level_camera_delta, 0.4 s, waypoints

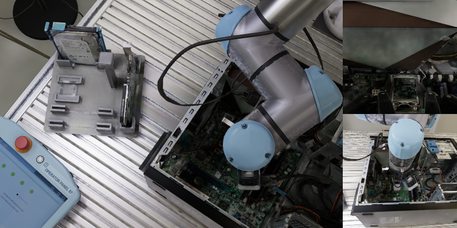R 176 905 243, 21 92 32, 83 0 -55, 45. Camera 951, 0 95 30, 100 0 0

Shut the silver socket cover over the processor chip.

R497494497505500496459
